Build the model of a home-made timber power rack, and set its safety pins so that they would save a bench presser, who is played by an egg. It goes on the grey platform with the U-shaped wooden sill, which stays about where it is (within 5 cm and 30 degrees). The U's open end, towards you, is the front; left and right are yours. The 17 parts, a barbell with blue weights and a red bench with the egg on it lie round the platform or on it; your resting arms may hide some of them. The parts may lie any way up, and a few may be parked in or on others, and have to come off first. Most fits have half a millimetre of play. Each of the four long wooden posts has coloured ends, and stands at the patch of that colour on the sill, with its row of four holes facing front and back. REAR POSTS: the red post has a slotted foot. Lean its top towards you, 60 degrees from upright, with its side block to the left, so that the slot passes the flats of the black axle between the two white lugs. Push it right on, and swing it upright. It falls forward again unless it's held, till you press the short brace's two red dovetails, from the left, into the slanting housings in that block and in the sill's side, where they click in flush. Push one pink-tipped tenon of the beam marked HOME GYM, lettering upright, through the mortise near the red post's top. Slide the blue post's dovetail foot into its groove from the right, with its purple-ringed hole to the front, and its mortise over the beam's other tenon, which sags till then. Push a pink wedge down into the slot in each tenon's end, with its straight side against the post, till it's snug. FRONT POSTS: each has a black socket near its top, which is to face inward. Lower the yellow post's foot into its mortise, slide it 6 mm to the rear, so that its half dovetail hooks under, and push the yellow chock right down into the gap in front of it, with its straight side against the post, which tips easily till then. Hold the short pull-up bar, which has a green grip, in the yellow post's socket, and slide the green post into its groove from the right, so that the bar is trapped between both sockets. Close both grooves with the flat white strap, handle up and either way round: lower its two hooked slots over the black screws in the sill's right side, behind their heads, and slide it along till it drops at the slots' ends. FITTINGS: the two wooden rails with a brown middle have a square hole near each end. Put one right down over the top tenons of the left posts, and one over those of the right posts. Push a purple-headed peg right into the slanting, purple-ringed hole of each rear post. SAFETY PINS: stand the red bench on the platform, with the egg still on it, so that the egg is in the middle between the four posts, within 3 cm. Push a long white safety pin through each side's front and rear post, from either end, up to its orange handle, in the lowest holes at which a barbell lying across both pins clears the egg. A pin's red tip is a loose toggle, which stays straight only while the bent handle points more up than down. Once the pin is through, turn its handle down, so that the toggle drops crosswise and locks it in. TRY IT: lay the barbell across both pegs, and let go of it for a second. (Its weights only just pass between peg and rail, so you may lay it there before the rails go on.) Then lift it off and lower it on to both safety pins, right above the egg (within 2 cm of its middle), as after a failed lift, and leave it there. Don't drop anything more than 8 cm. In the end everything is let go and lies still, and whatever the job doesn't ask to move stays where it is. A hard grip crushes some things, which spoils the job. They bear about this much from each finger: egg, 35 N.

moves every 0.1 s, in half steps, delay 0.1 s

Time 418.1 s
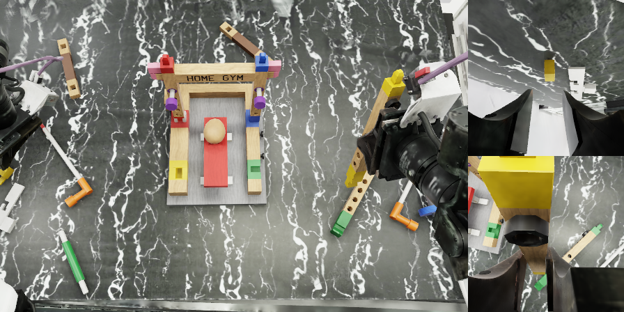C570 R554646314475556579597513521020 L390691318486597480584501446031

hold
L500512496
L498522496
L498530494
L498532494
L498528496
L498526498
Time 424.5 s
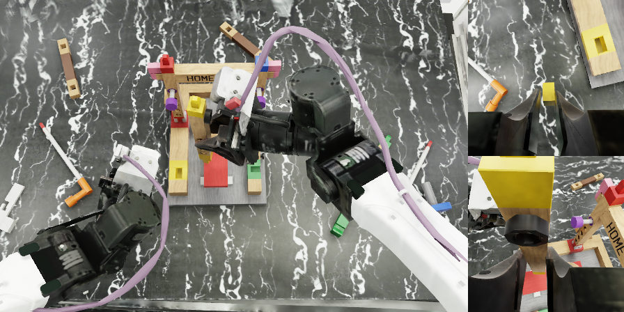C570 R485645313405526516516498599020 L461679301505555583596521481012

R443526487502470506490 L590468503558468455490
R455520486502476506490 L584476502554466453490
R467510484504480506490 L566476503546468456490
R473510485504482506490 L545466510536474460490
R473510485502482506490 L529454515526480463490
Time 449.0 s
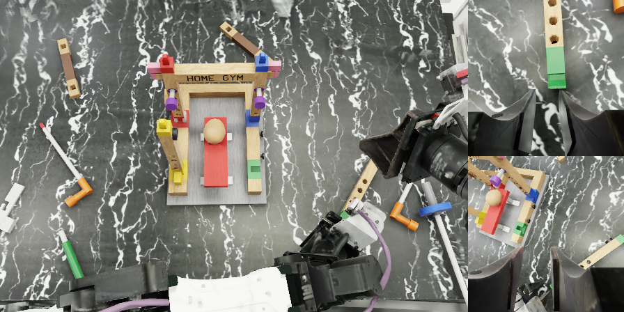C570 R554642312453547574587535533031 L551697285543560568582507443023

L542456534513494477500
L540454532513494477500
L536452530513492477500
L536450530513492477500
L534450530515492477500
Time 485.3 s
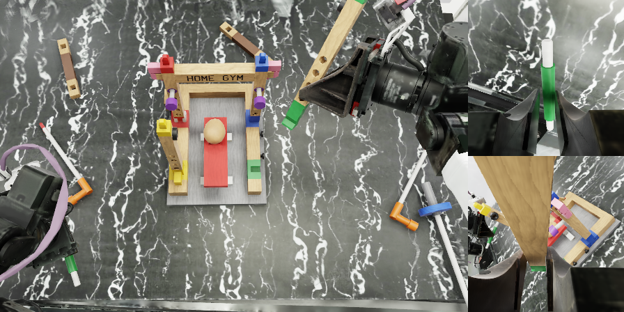C570 R528641328414526544551556566020 L430681278486596526594505533013

R485552449525472479490 L498404506497536522490
R486544453527472479490 L498404504499536522490
R488544457529472481490 L502402504501538520490
R488548457527472481490 L500400502503538518490
R490548458525472483490 L500404500501536518490
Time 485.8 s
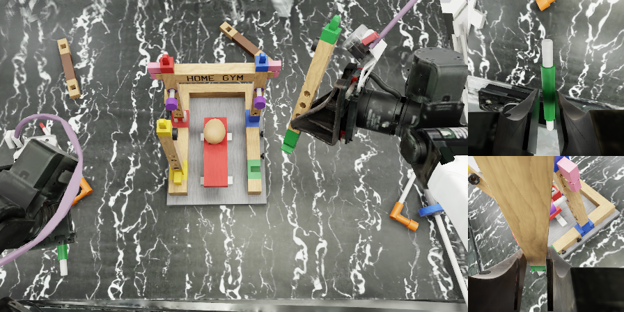C570 R527651323413532537548542577020 L433666281484594530598512514013

R488546461525470483490 L504404500503538516490
R488546465525468485490 L508404498505538516490
R488546467523468487490 L508410498505536514490
R486554469521466489490 L512408497507538514490
R484562469520462493490 L514408497509538512490
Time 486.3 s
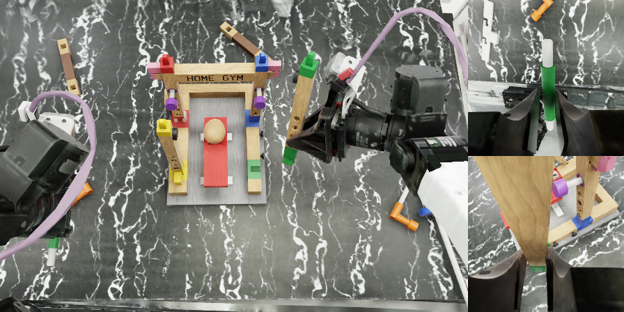C570 R526659319412537530540523589020 L438650284487592537598517492013

R482558469516464495490 L512420495509536512490
R478554469516462501490 L518420501512536505490
R477548471516460505490 L524422505514536503490
R475540473514462509490 L526430509516532501490
R473540475513462513490 L536428508518534497490
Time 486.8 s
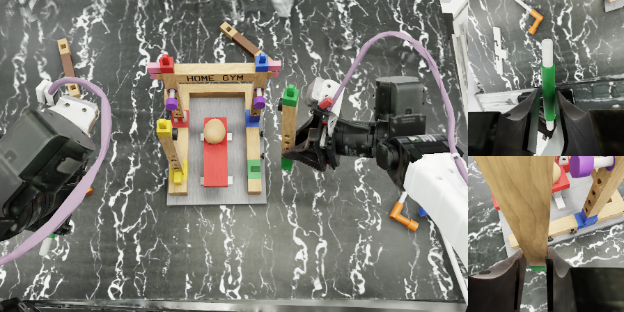C570 R524672318410539518524510597020 L446635286497589546593519470013

R471532479515460519490 L538428506518536497490
R473520481513466519490 L532434506518532497490
R473512485511468523490 L540432504518536497490
R474498493513472525490 L544432500518540497490
R476486495509476524490 L536444500516534497490
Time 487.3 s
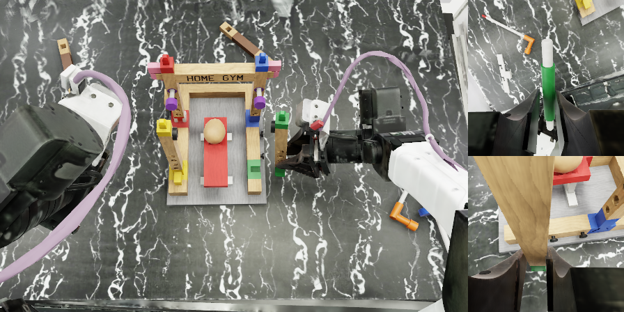C570 R522681317407535508510505599020 L455626287509585552586519453013

R480480495505482520490 L538448496516538499490
R484470493503488518490 L542452492514542503490
R484466493501490516490 L566446499518548499490
R486470491499492516490 L578448506522550497490
R486470493499492514490 L556462507518538495490
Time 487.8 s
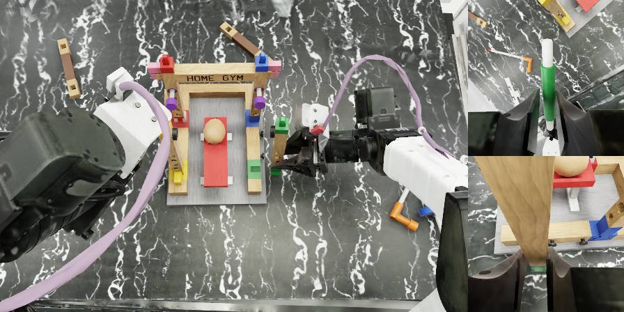C570 R521682317405532505506502600020 L465619287521582554571525434013

R488472493499492512490 L565466513520536493490
R490478495499494510490 L577462518523536489490
R494486492498496506490 L579462518523534487490
R498498492 L589470525525536489490
R500502494 L592474533528536491490
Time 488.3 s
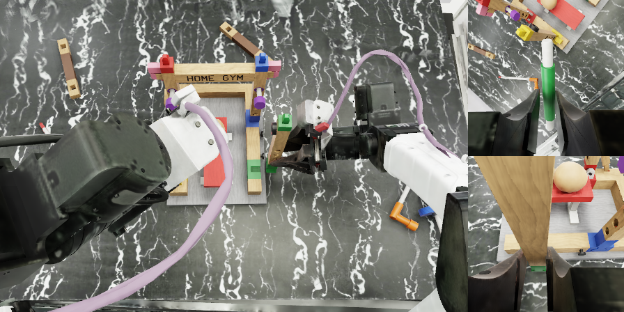C570 R519678317404526502502502600020 L477618290530578555556532424013

R500504498 L588476534528534491490
L590490539528532495490
L586504542530532500490
L582510542530530502490
L575518548530528506490
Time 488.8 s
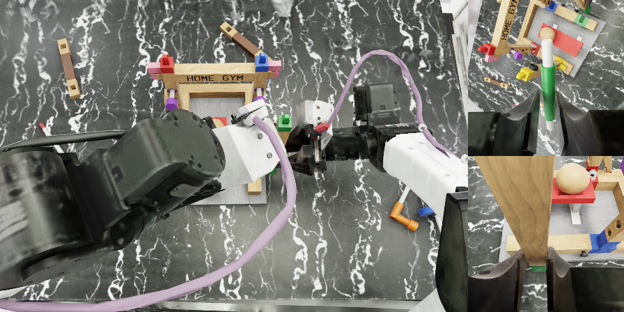C570 R519678316403526501502502600020 L491622296538572557540543419013

L567522557532524508490
L557520557532520508490
L547522556533518510490
L537520556531514510490
L527512551528510509490
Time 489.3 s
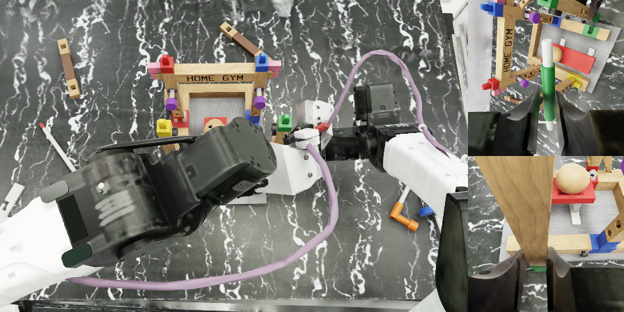C570 R519678316403526501502502600020 L500633304537570561522557421013

L520506545524508507490
L514504539522506505490
L510504538520504505490
R502504498 L504508538518504507490
R502504498 L504510538518502507490
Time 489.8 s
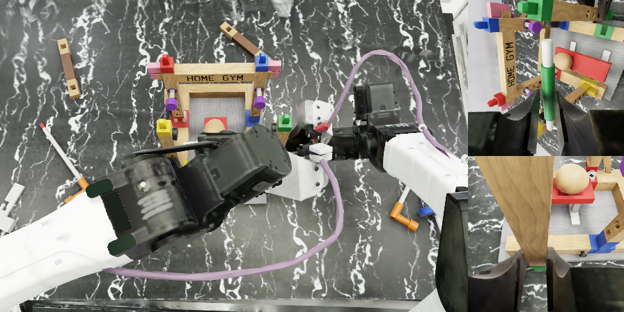C570 R519678317403526501502502600020 L502639309534568565511565425013

L502500530514502503490
L499498528514500503490
L499494526514500501490
L497496526514500501490
L499494522510498499490
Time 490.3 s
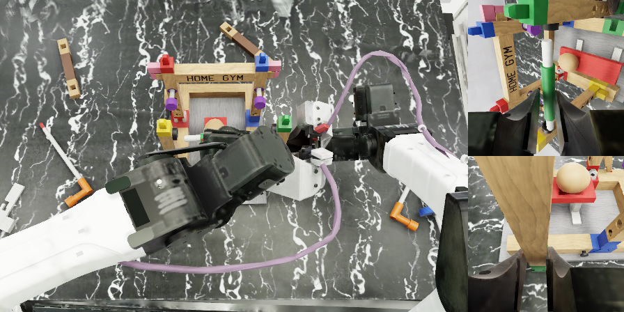C570 R519678316404526501502502600020 L502644312531568567505569428013

L499494520510498499490
L499492520510498499490
L497492520510498499490
L495496520510498501490
L495494520510498499490
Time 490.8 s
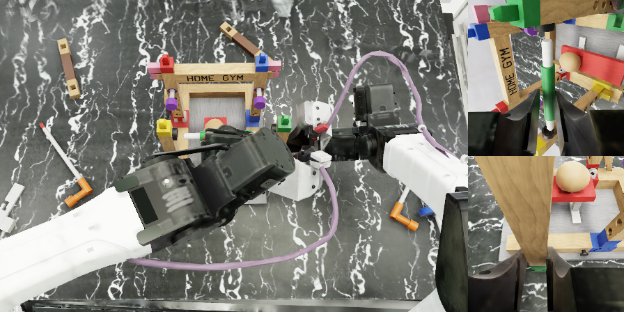C570 R519678316404527502502502600020 L501646313529568568502570429013

L497490516508498498490
L499484514508498496490
L499480514508498494490
L499480512508498494490
L499482512508498494490
